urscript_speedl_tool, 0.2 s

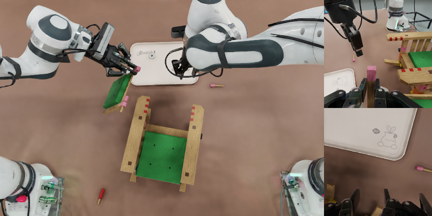R 78 863 452, -9 99 -14, 96 12 25, 43. L -119 797 439, 80 55 -24, -29 1 -96, 14. Camera 1034, -2 94 35, 100 2 0

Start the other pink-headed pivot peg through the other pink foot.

speedl(in_tool([0.016, 0.044, 0.037, -0.10, 0.04, 0.73]), a=5) # right
rq_move(125) # right
speedl(in_tool([0.000, 0.000, 0.000, 0.00, 0.00, 0.00]), a=5) # left
rq_move(255) # left
